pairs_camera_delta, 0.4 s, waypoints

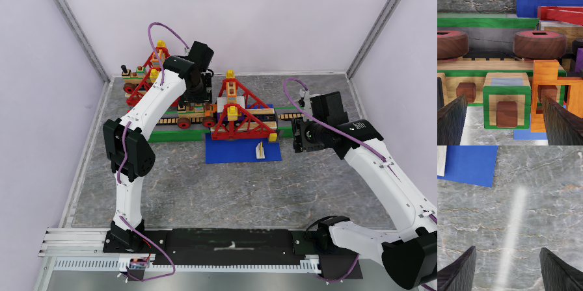R 263 -7 760, -7 -9 99, 99 -16 6, 47. L -74 -154 865, 2 -1 100, 100 -4 -2, 55. Camera 850, -3 -49 -87

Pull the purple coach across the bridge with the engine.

R: position x=+0 y=+0 z=+0 rotation rx=+0.1 ry=+0.0 rz=+0.0 grip=+1 | L: position x=+0 y=+2 z=+0 rotation rx=-0.3 ry=-0.1 rz=+0.3 grip=+1
